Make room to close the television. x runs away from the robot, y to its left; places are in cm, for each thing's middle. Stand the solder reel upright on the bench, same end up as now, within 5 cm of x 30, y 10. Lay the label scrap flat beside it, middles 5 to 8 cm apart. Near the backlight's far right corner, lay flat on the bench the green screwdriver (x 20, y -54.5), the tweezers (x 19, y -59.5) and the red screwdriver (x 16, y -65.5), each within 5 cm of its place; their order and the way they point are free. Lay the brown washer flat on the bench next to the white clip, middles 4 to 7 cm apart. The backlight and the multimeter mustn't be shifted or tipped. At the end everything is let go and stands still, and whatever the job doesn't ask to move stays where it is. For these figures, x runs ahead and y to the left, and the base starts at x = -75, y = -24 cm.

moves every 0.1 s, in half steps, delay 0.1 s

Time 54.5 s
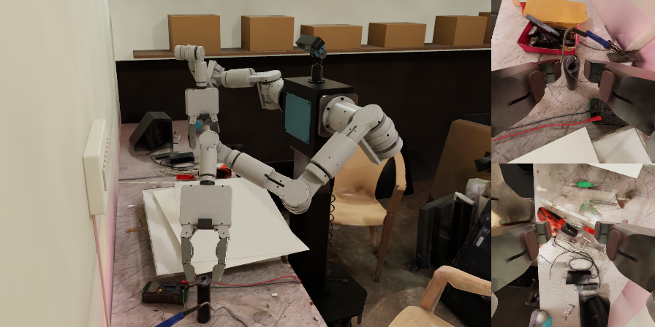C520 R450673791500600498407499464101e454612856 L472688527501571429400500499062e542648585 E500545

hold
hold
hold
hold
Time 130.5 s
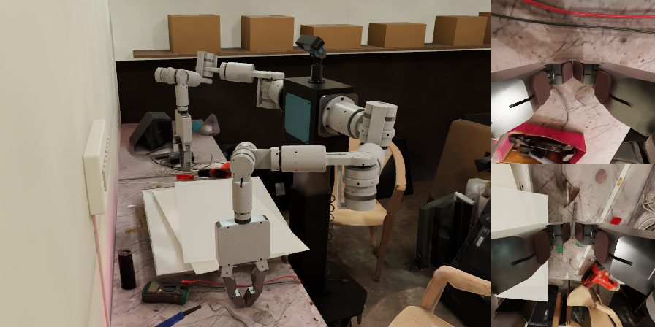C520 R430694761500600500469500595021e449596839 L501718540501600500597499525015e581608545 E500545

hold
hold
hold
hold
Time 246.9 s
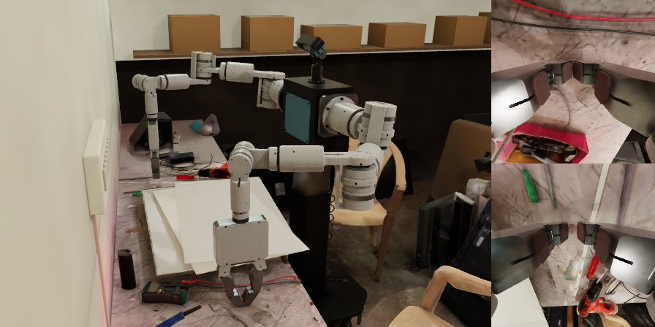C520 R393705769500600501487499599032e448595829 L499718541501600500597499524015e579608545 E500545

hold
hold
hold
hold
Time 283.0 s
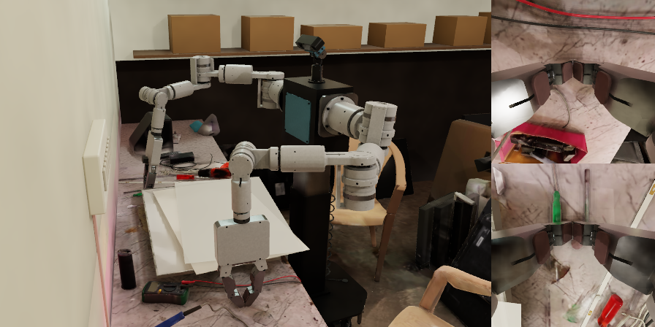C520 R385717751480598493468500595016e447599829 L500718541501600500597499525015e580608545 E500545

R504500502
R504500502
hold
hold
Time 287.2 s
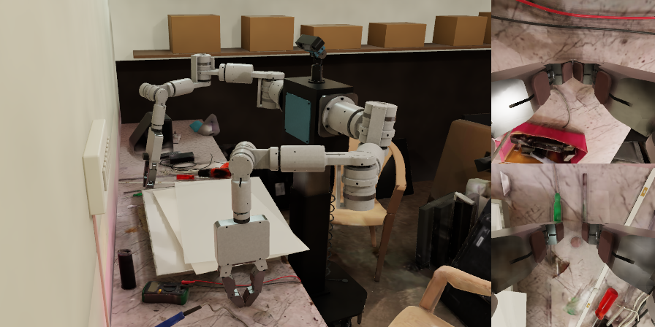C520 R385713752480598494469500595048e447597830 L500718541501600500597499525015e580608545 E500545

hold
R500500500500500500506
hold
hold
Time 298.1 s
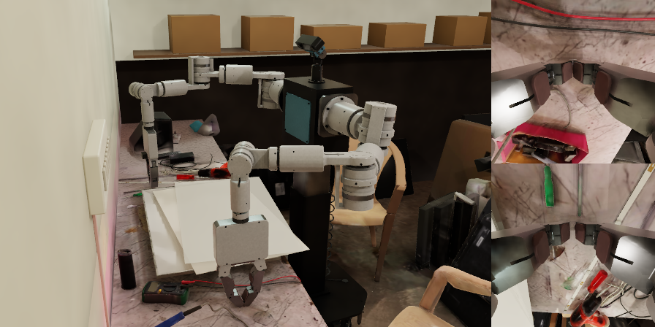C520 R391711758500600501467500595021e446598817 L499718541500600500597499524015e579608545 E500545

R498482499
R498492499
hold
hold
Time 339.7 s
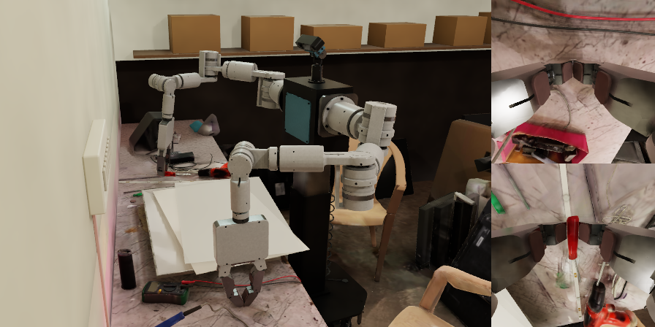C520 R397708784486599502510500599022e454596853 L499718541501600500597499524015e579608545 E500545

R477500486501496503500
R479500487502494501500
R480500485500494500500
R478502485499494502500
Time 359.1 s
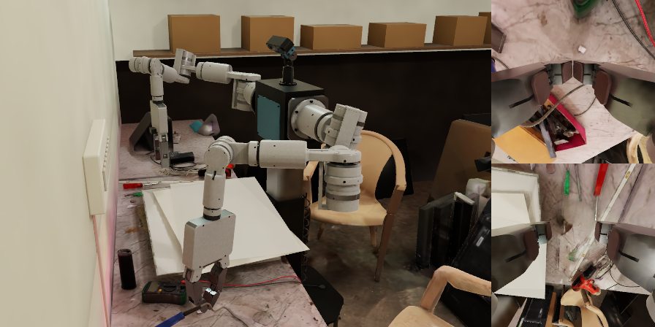C520 R404682757500600500463500593101e420594832 L473707521488599495565512575015e566600527 E500545

L515502506508454512500e551498493
L515502510508456512500e554500494
L515504517511458511500e549504496
L511504522511460511500e546506497
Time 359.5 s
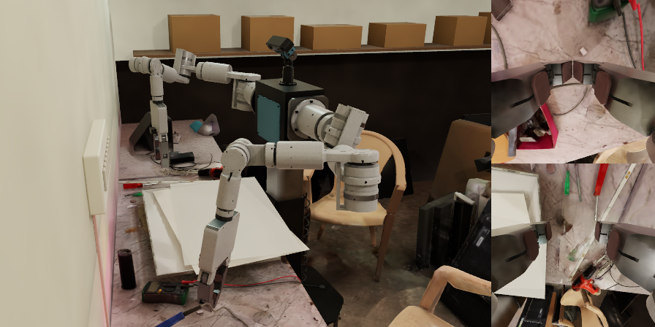C520 R403682757500600500463500593101e420594832 L475708522482598495537512592015e576599526 E500545

L510504523511464511500e544506498
L507502525511470509500e539506499
L505502524512474507500e532506500
L504502521510478506500e526506500
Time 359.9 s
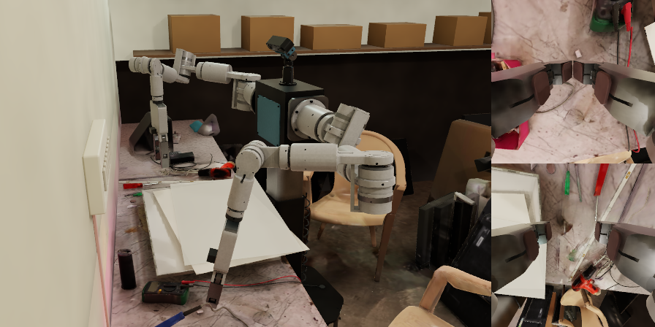C520 R403682756500600500463500593101e420594832 L477708527475597497507504600015e585601526 E500545

L504502517507484505500e522504500
L503500510504492502500e511502500
Le504502500
hold
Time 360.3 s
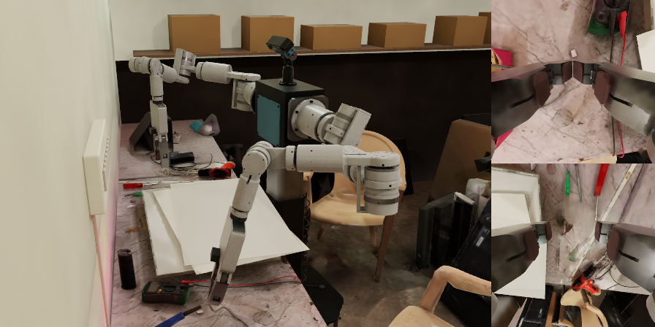C520 R403682756500600500463500593101e420594832 L478708530473596499497500600015e589602526 E500545

hold
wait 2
L489504500
L478508500
L477508499
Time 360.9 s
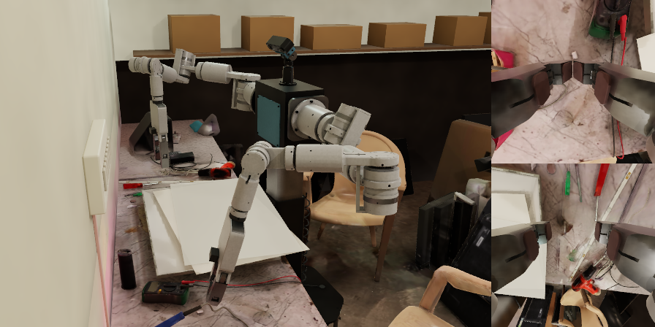C520 R403682756500600500463500593101e420594832 L477708530473596499497500600015e589601526 E500545

L478508500
L482508501
L487508501e487512499
L487508499e489516500
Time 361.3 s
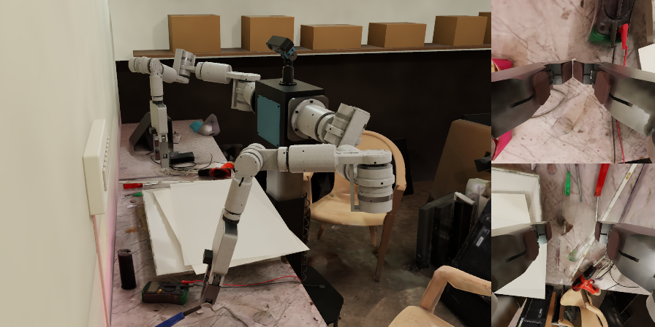C520 R403682756500600500463500593101e420594832 L472710530473596499497500600015e584600526 E500545

L487510501
L488508502
L490506502
L491506501
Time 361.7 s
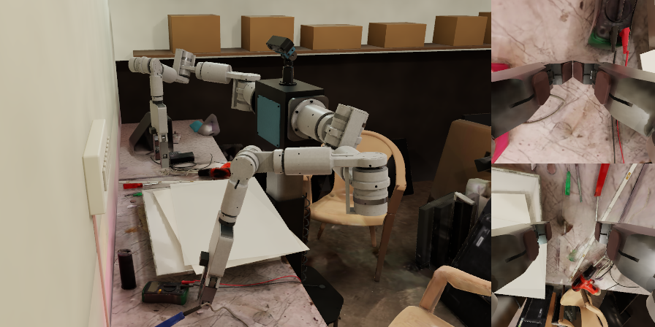C520 R403682756500600500463500593101e420594832 L470712530473596499497500600015e581602526 E500545

L491504501
L492504499
L494504500e496514500
L496504500e498516499
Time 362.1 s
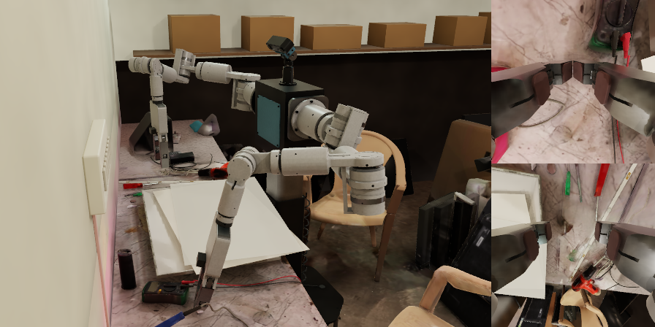C520 R403682756500600500463500593101e420594832 L468713530473596499496500600015e579602526 E500545

L495506502
L497506501
L497506501
L497504501
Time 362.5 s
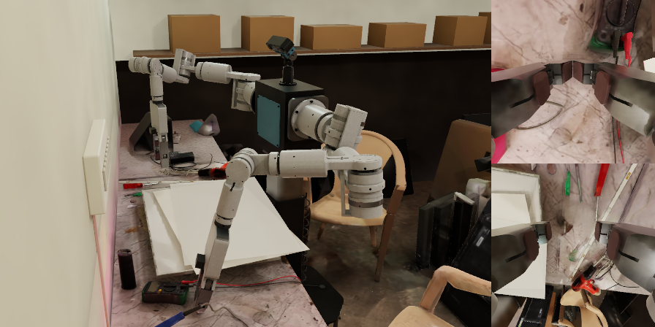C520 R403682756500600500463500593101e420594832 L467714530473596499497500600015e578604526 E500545

L498504499
L498504499
L498504499
L497504501e502516501
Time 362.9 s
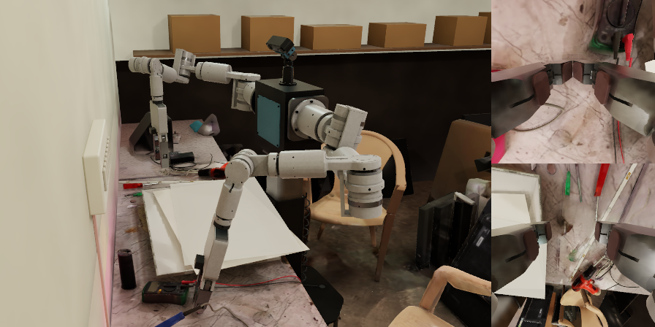C520 R403682756500600500463500593101e420594832 L467714530473596499497500600015e578604526 E500545

L497504501e502518501
L499508502
L500506500
L497504501
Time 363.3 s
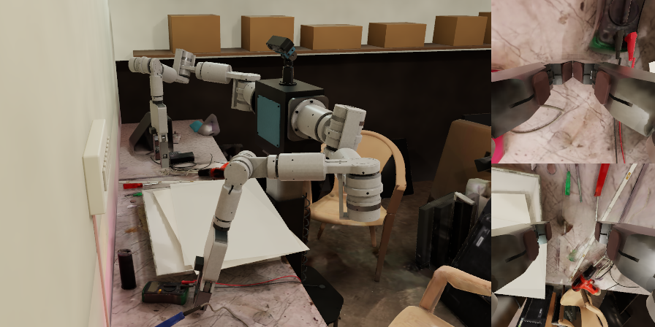C520 R403682756500600500463500593101e420594832 L466716530473596499496500600015e577606526 E500545

L497504501
hold
hold
hold
hold
hold
L500502500
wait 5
L500504500
hold
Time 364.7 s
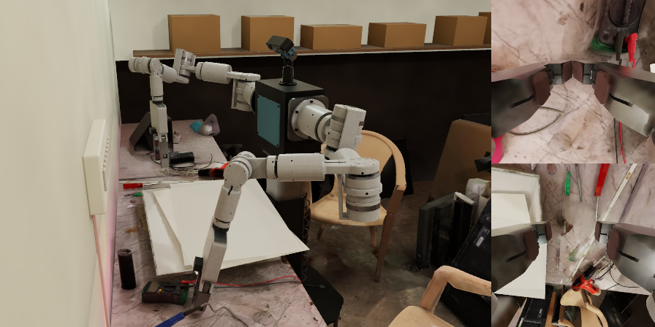C520 R403682756500600500463500593101e420594832 L466716530473596499497500600015e577606526 E500545

hold
hold
hold
hold
L500502500
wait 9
L500502500
hold
hold
hold
hold
hold
L500502500
hold
hold
hold
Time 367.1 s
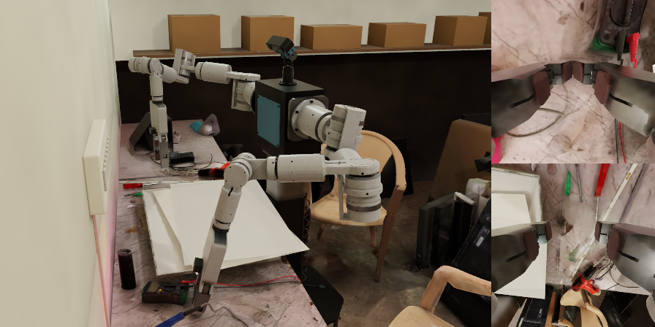C520 R403682756500600500462500593101e420594832 L466717530473596499497500600015e577607526 E500545

hold
L490502494
L481500488
L484500491
L483500493
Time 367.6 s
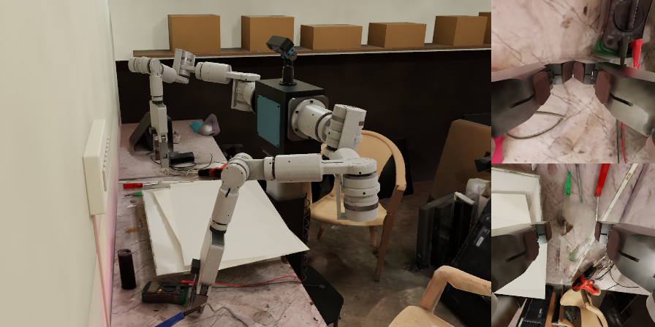C520 R403682756500600500462500593101e420594832 L464717528473596499496500600015e575606526 E500545

L479500489
L482500490
L482500492
L475500492
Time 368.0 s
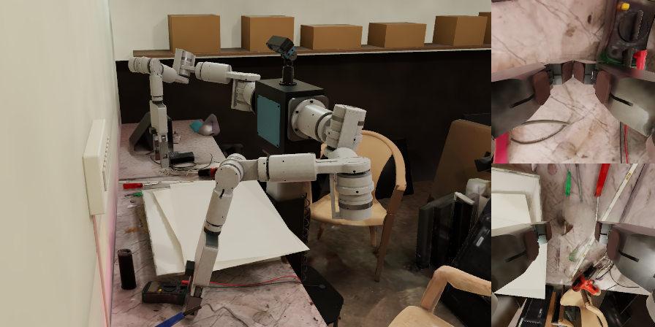C520 R403682756500600500462500593101e420594832 L460717526473596499496500600015e571606527 E500545

L483500495
L482500497
L476500496
L479500498
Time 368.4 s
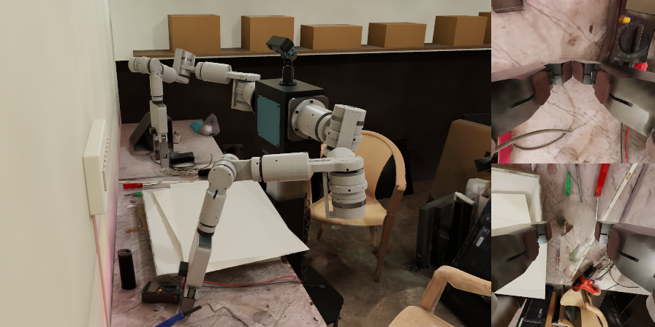C520 R403682756500600500462500593101e420594832 L456717525473596499496500600015e567605527 E500545

L479500498
L476502496
L482502497e485506505
L481500499
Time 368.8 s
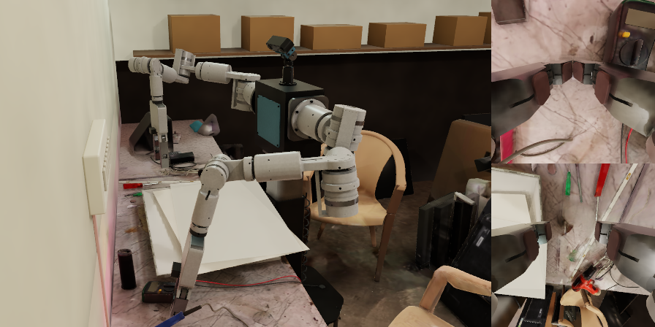C520 R403682756500600500462500593101e420594832 L451717524473596499496500600015e562604528 E500545

L475502498
L479500498
L479500498
L476500496
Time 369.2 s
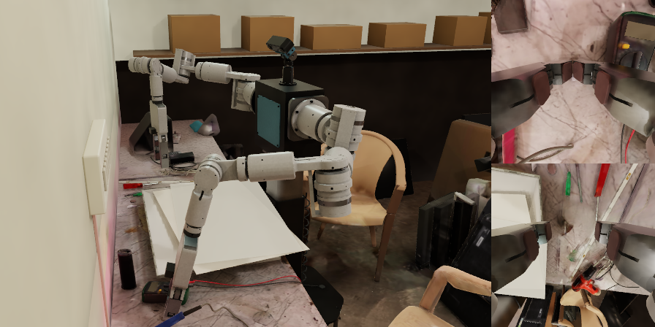C520 R403682756500600500462500593101e420594832 L446717523473596499496500600015e557605529 E500545

L481500499
L481502499
L475500498
L481500499
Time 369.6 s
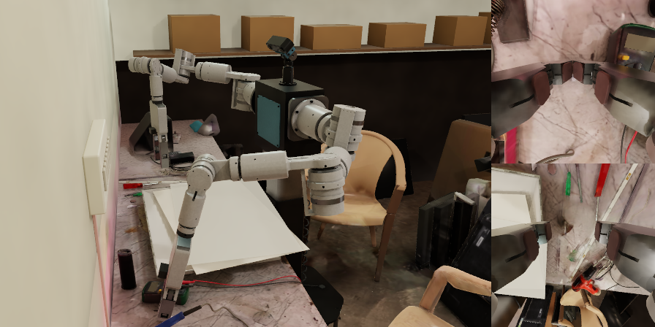C520 R403682756500600500462500593101e420594832 L442717523473596499496500600015e553604531 E500545

L480502500
L474500500
L480500502
L481500503
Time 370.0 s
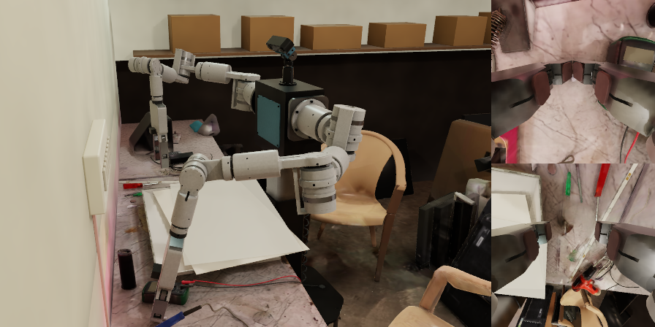C520 R403682756500600500462500593101e420594832 L438717522473596499496500600015e548604533 E500545

L480500502
L480502502
L481502503
L481500503
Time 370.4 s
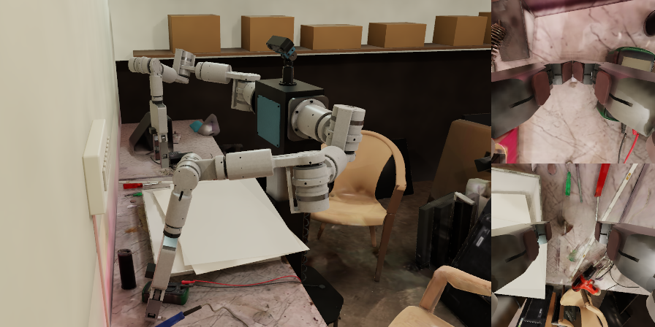C520 R403682756500600500462500593101e420594832 L433717523473596499496500600015e543604535 E500545

L484500502
L486502503
L486500503
L488500502
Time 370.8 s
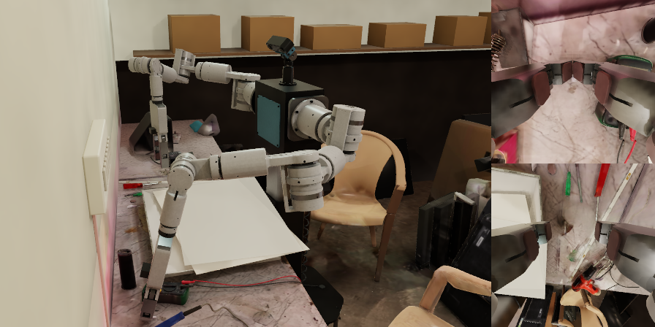C520 R403682756500600500462500593101e420594832 L430717523473596499496500600015e540604537 E500545

L490502502
L490502502
L491500501
L493500501
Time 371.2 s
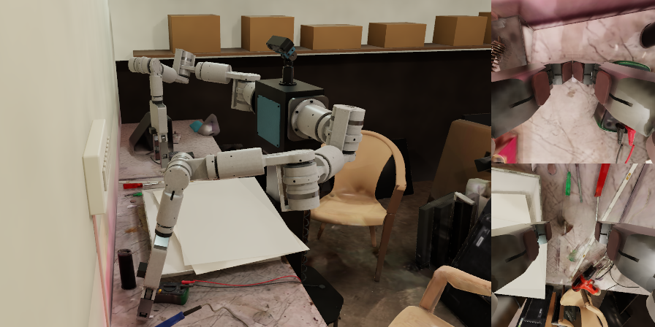C520 R403682756500600500462500593101e420594832 L427717524473596499496500600015e538604538 E500545

L493500501
L496500500
L496500500
L495500502
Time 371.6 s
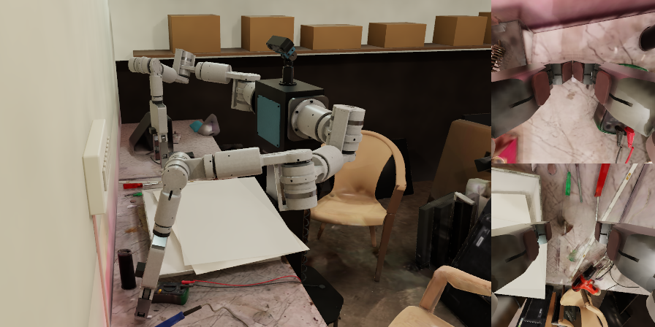C520 R403682756500600500462500593101e420594832 L426717524472596499496500600015e536604539 E500545

L495502502
L496502500
L496500500
L496500500
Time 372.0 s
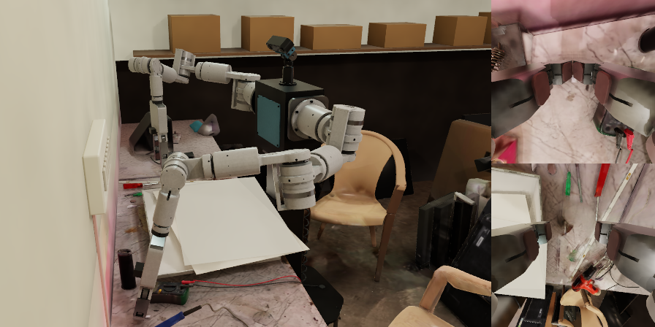C520 R403682756500600500462500593101e420594832 L425717524472596499496500600015e535604540 E500545

L495500502
L495502502
L495502502
L496500500
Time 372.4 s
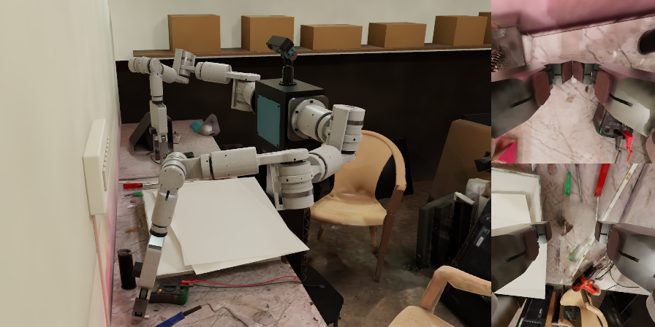C520 R403682756500600500462500593101e420594832 L424717524473596499496500600015e534604540 E500545

L496500500
L496500500
hold
hold
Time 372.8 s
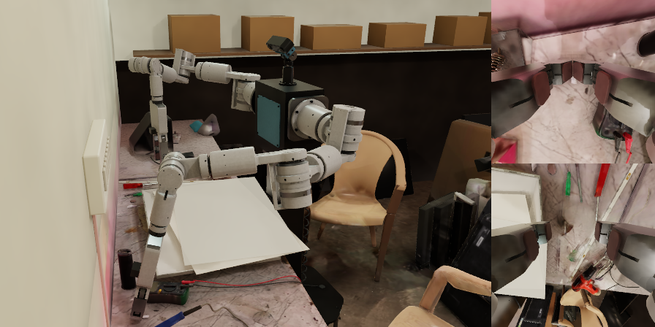C520 R403682756500600500462500593101e420594832 L423717524472596499496500600015e533604541 E500545

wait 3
L506492500
L511482500
L509490499
L503500497
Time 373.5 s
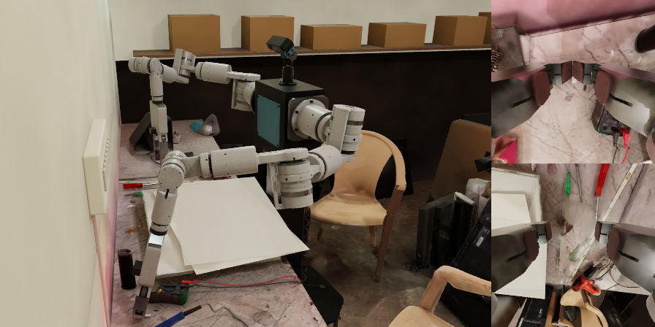C520 R403682756500600500463500593101e420594832 L425716525473596499497500600015e534604540 E500545

L503502499
L504502500
L504504500
L503504499
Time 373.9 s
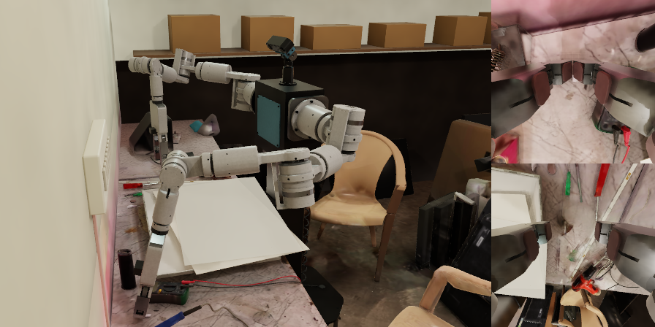C520 R403682756500600500463500593101e420594832 L425716525473596499497500600015e535603540 E500545

L503502499
L502502501
hold
hold
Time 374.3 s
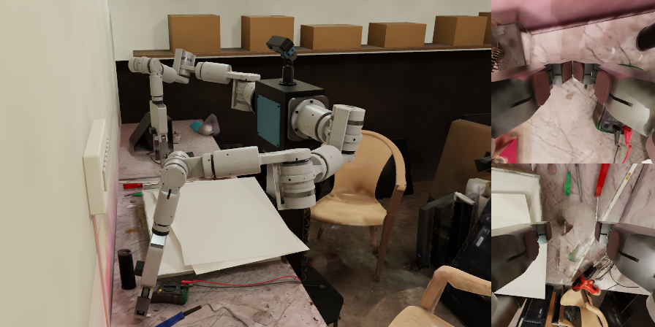C520 R403682756500600500463500593101e420594832 L426716525473596499497500600015e535604539 E500545

hold
hold
L500502500
hold
hold
hold
hold
hold
L500502500
L500504500
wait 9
L500502500
hold
hold
hold
hold
hold
L500502500
hold
hold
hold
hold
L492502508
L485500515
L482500518
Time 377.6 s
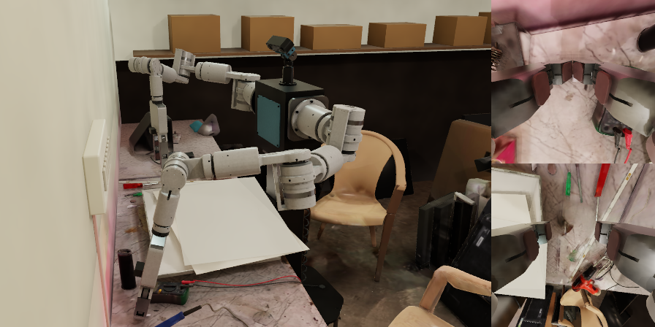C520 R403682756500600500462500593101e420594832 L425717525473596499496500600015e535604540 E500545

L482502518
L480500518
L482500518
L481500520
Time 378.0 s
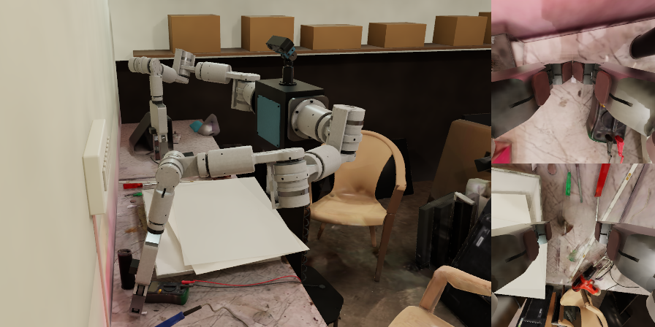C520 R403682756500600500462500593101e420594832 L421717529473596499497500600015e531604542 E500545

L481500520
L483500521500504500500
L487500521500508500500
L487500521500510500500
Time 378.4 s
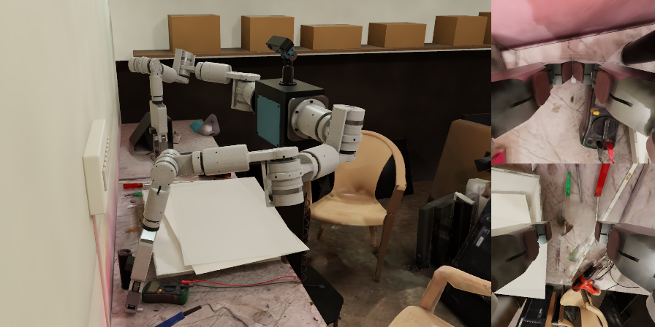C520 R403682756500600500462500593101e420594832 L417717533473596499498500600015e528604545 E500545

L488500519500510500500
L491500516500506500500
L495500513500504500500
L494502515500506500500
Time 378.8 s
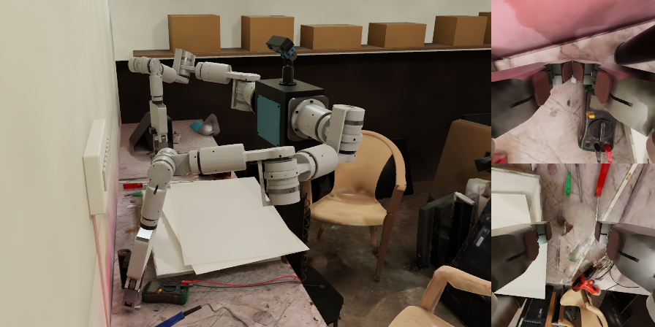C520 R403682756500600500462500593101e420594832 L415717536473596501503500600015e525604547 E500545

L494502515500508500500
L495500511
L496500509500506500500
L497500512500508500500
